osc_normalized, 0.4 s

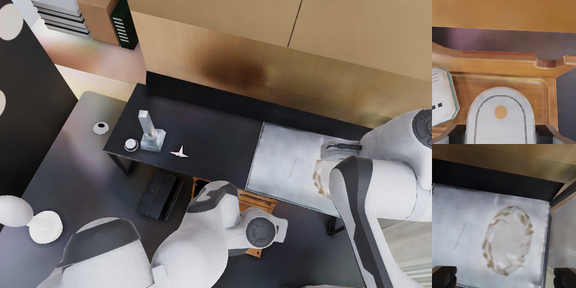R 330 -313 433, 23 -1 -97, -2 -100 0, 78. L 245 -103 108, 32 -3 -95, -15 -99 -2, 49. Camera 8 6 1133, 43 2 -90, 8 -100 1

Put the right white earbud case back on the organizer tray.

[0.000, 0.000, 0.000, 0.000, 0.000, 0.000, -1.00, 0.020, 0.000, -0.064, 0.006, 0.004, 0.002, -0.13]
